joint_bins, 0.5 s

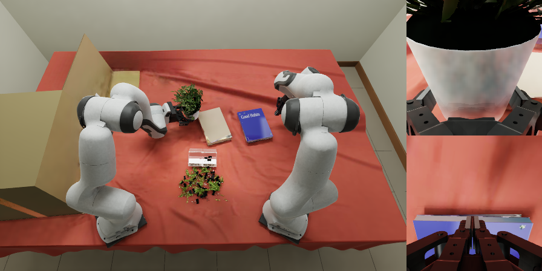R joints -43 24 -28 -118 32 129 -2, 552 -454 115, -6 25 -97, -98 -22 0, 1. L joints 44 36 -2 -120 -116 124 112, 573 67 77, 34 -87 -36, -93 -37 1, 81. Camera -186 8 1181, 48 -1 -88, -2 -100 1

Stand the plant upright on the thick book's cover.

128 128 128 128 128 128 128 1 113 133 120 137 128 135 126 124
